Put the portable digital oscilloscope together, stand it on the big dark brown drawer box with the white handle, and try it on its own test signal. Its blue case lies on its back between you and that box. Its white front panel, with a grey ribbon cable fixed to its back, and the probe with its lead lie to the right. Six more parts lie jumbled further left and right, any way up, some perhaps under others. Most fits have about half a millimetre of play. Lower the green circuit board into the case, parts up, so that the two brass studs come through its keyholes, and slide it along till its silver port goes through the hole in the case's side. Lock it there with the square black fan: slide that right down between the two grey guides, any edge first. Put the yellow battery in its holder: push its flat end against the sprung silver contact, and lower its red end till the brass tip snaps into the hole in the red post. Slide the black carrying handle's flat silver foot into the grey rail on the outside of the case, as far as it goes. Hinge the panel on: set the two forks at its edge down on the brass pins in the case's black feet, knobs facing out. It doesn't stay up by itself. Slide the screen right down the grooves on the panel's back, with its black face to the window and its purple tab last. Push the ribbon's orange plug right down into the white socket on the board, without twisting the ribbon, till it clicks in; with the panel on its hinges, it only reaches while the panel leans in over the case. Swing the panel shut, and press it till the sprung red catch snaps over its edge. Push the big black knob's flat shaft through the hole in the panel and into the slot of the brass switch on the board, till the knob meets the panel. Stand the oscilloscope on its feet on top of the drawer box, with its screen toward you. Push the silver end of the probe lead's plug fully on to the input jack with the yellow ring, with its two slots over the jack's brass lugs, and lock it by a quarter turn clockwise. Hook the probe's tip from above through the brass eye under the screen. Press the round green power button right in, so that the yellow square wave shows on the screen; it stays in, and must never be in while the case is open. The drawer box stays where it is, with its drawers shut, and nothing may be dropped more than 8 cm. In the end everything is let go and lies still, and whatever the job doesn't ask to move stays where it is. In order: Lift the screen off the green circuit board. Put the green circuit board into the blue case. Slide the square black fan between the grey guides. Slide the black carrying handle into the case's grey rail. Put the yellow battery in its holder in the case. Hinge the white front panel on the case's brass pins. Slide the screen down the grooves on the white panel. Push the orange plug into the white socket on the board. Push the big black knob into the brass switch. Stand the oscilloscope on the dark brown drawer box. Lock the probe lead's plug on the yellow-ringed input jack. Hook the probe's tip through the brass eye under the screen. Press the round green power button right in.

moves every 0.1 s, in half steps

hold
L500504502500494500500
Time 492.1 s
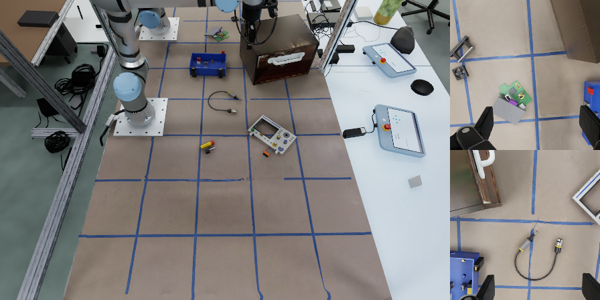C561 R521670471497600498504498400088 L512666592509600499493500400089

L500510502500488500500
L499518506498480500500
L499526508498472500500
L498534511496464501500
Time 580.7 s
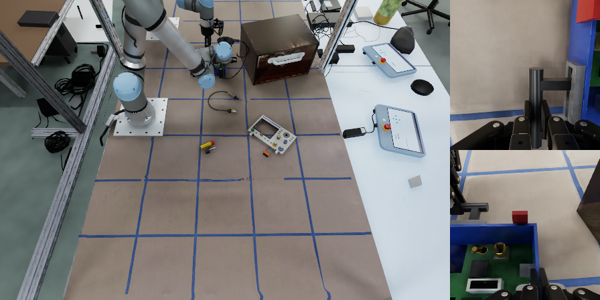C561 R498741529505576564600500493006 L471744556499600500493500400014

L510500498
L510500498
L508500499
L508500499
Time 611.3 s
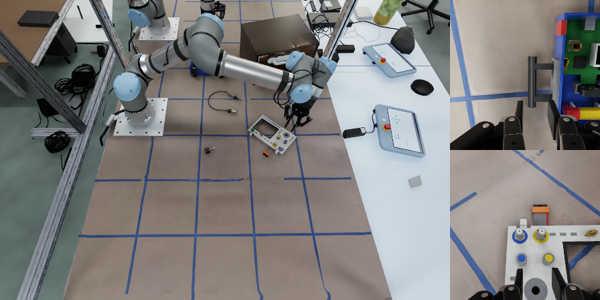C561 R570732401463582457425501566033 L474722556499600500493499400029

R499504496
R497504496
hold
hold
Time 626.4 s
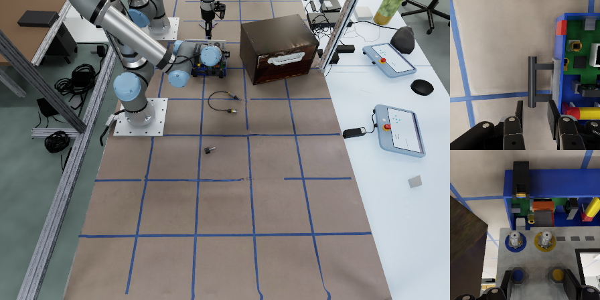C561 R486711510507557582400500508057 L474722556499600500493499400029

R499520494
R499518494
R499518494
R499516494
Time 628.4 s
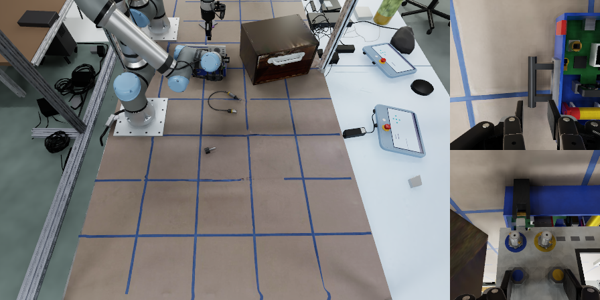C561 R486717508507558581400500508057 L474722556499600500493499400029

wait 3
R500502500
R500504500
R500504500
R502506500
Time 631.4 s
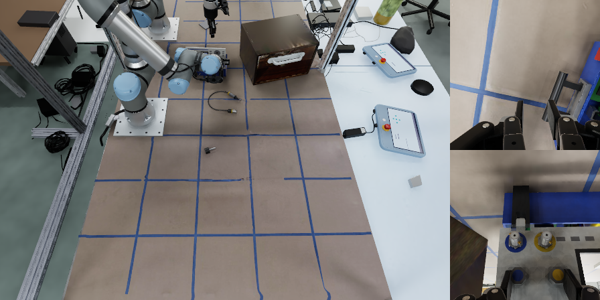C561 R486720507507558581400500508057 L478724566500600504527504404029

L528526611514402498500
L525526620516394497500
L522528626516388497500
L517528631517384495500
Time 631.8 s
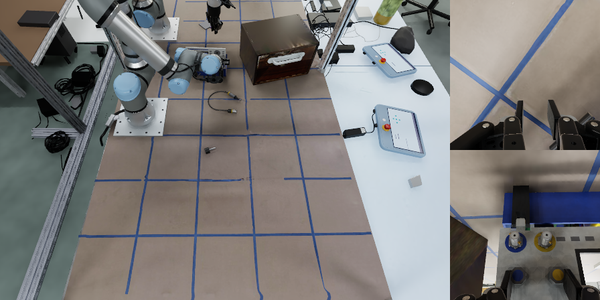C561 R486720507507558581400500508057 L481727580498599510564509424029

L513528634519382495500
L507528635519380493500
L501526634521380493500
L497526632521380493500
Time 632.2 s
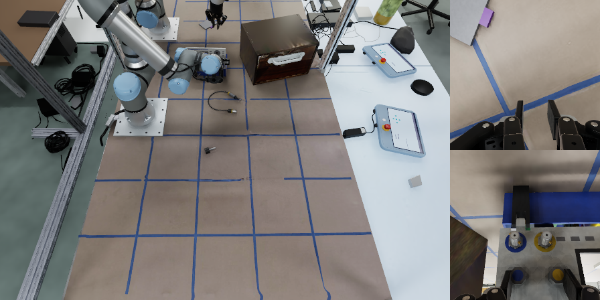C561 R486720507507558581400500508057 L482730596494599516593512465029

L492524629521384493500
L487524624521388493500
L484522616521392491500
L481520608521398491500
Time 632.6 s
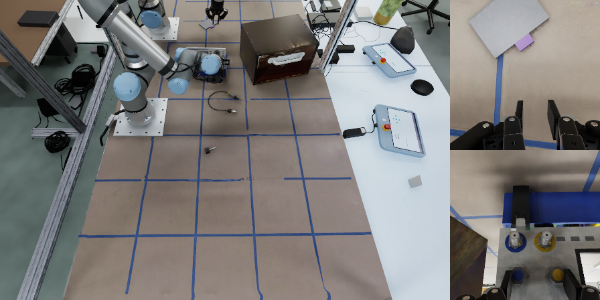C561 R486720507507558581400500508057 L481733611488597520599509512029

L479518598521406493500
L478516589519416493500
L478514578517426493500
L480512566515438496500
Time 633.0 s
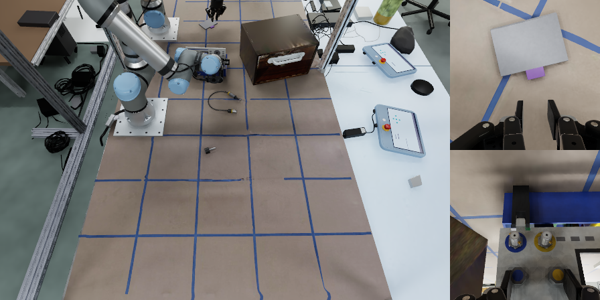C561 R486720507507558581400500508057 L479735622484596523588504547029

L484510551512450496500
L488508536508464497500
L492506524506478497500
L494504513502486500500
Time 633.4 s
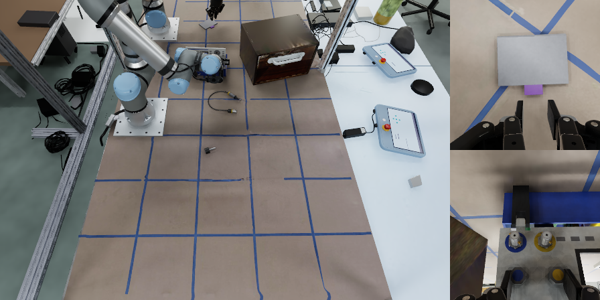C561 R486720507507558581400500508057 L477736627481595524579500561029

L497502509502494500500
L499502504
hold
hold
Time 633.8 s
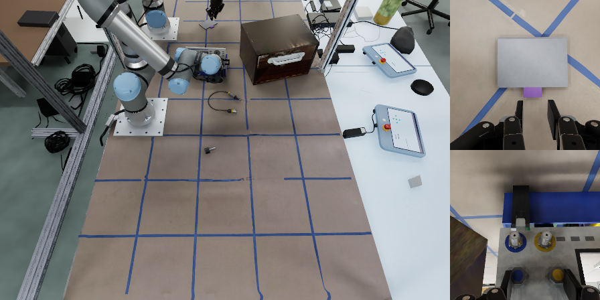C561 R486720507507558581400500508057 L477736627481595524578500563029

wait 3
L498508500500500500506
L498516502500500500506
L496520503500500500506
L497526505500500500505
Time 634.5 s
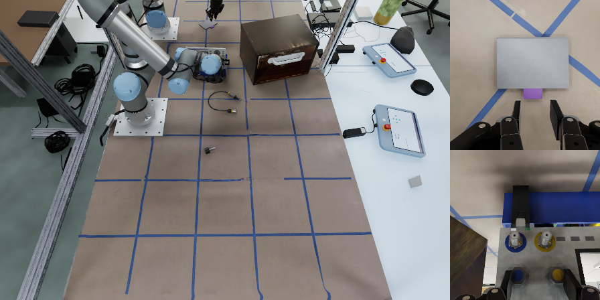C561 R486720507507558581400500508057 L477737628481595524578500563035

L497528505
L497528505
L497530505
L497530505
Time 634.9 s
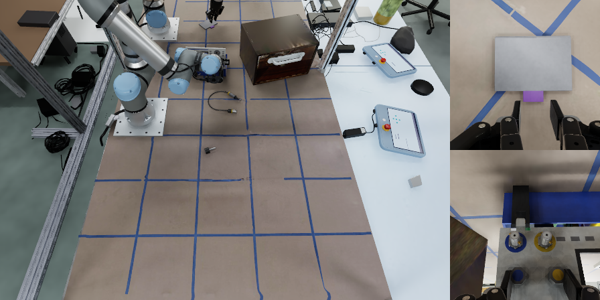C561 R486720507507558581400500508057 L476741628481595524578500563035

L497530505
L497528505
L497526505
L497524505
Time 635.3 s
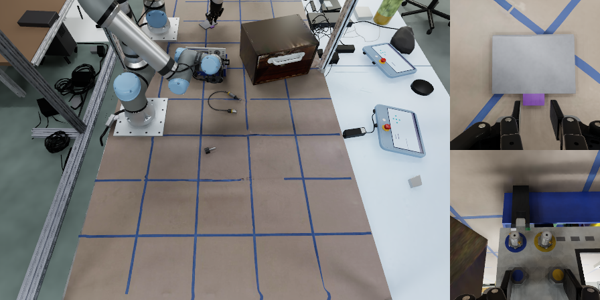C561 R486720507507558581400500508057 L476744629481595524578500563035

L497522505
L497516505
L497514505
L496514503
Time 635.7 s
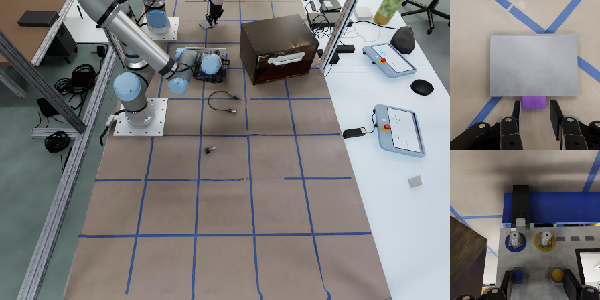C561 R486720507507558581400500508057 L475747629481595524578500563035

L498514502
L498514502
L498512502
L498510502
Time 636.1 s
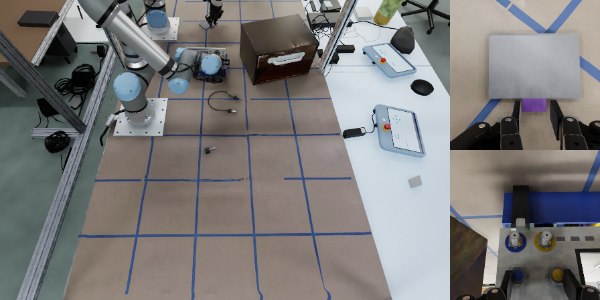C561 R486720507507558581400500508057 L475748630481595524578500563035

L498510502
L498508502
L498508502
L498508502
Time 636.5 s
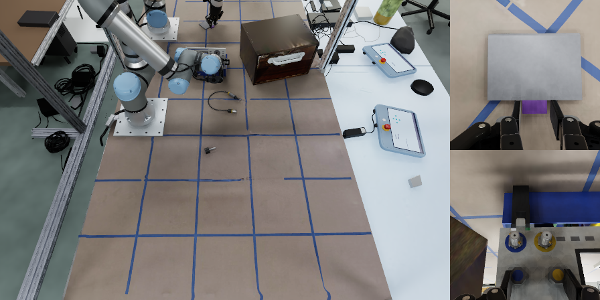C561 R486720507507558581400500508057 L475749630481595524578500563035

L498508502
L498506502
L498506502
L498506502
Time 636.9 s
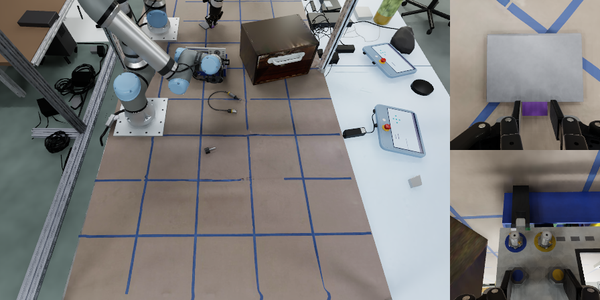C561 R486720507507558581400500508057 L475750630481595524578500563035

L500506502
L500506502
L500506500
L498506500
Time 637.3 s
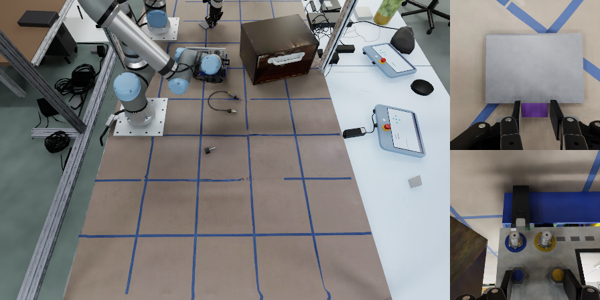C561 R486720507507558581400500508057 L475751631481595524578500563035

L498506500
hold
hold
hold
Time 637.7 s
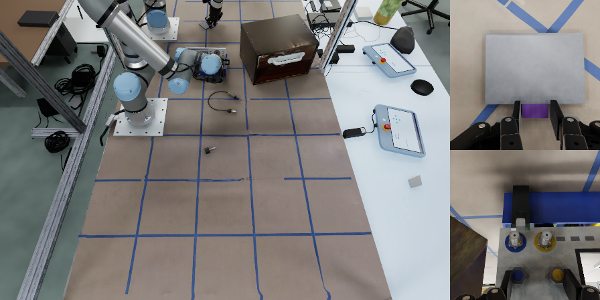C561 R486720507507558581400500508057 L474751631481595524578500563035

L500500500
hold
L500498500
L500496498
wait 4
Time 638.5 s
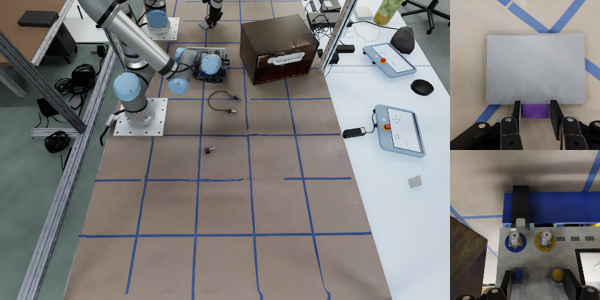C561 R486720507507558581400500508057 L474751630480595524578500563035

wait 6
L504482497
L507464493
L512424486
L517390481
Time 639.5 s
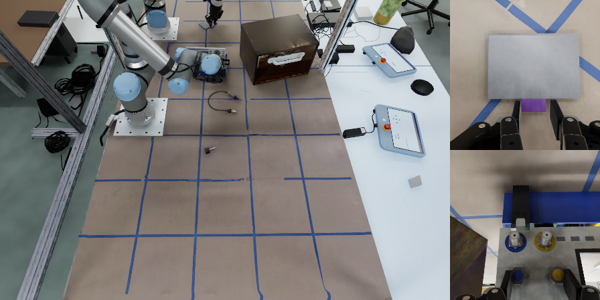C561 R486720507507558581400500508057 L475747630481595524578500563035

L514402484
L510426488
L505456493
L501478496
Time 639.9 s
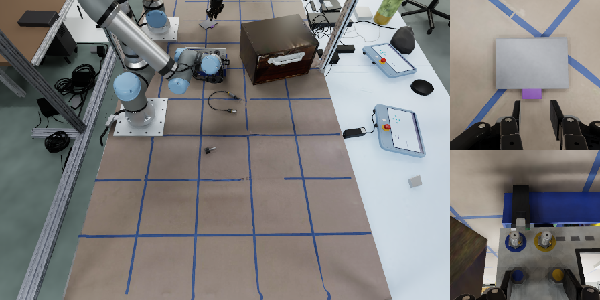C561 R486720507507558581400500508057 L477737628481595524578500563035

L500490498
L500496500
hold
hold
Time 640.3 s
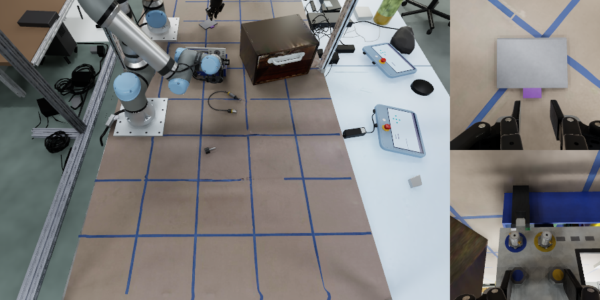C561 R486720507507558581400500508057 L477736628481595524578500563035

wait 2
L498510500500498500509
L498518502500498500509
L496524503500500500509
L494528503500500500508
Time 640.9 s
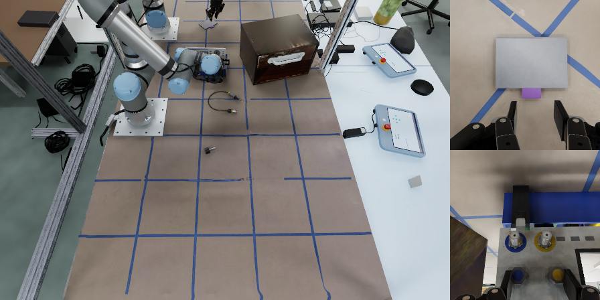C561 R486720507507558581400500508057 L477737628481595524577499563043

L494532503
L494532503
L493532505
L493532505
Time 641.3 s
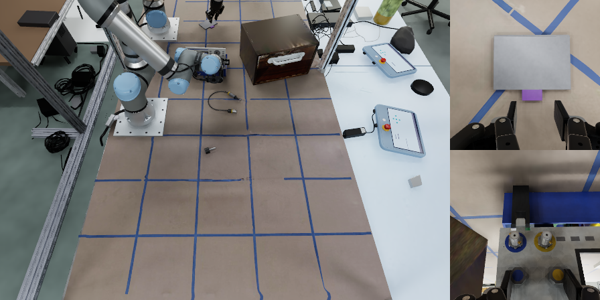C561 R486720507507558581400500508057 L476741628481595524577499563043

L493532505
L493530505
L493528505
L493526505
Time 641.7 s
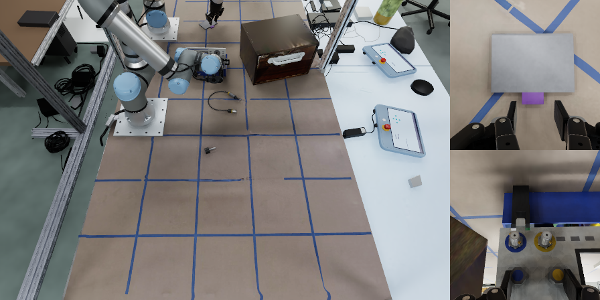C561 R486720507507558581400500508057 L476744629481595524577499563043

L493524505
L495520505
L495518505
L495516505
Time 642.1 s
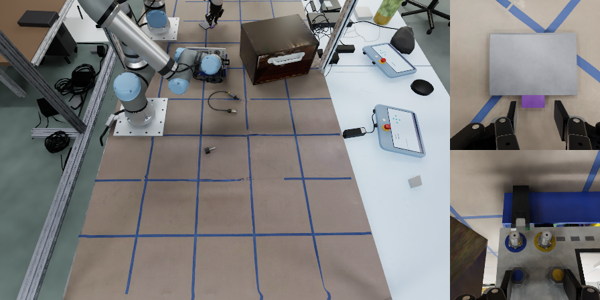C561 R486720507507558581400500508057 L476747629481595524577499563043

L495516505
L494514503
L494514503
L494512503
